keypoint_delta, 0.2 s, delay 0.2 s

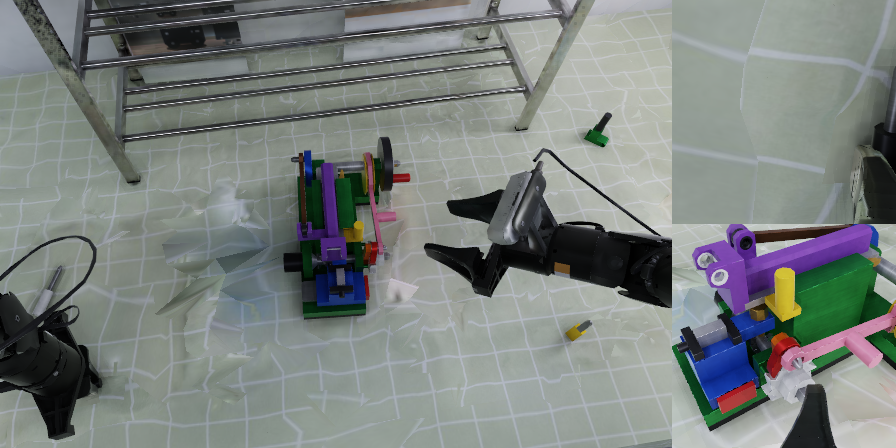R 137 556 297, -79 42 44, 48 -2 88, 60. L -316 664 130, 0 100 0, -29 1 96, 11. Camera 676, 0 88 48, 100 0 0

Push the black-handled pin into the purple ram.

R500500500498500496502500504 L505468506497499492486500512
